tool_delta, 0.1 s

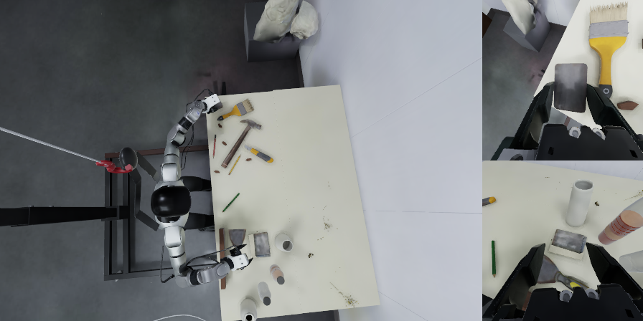R 43 1212 -203, 74 58 34, 41 1 -91, 60. L -128 1299 559, 48 76 44, 48 20 -86, 45. Camera 1360, 1 98 19, 100 -1 0

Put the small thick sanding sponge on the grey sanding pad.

R500500500500500500499 L503507500498501501455
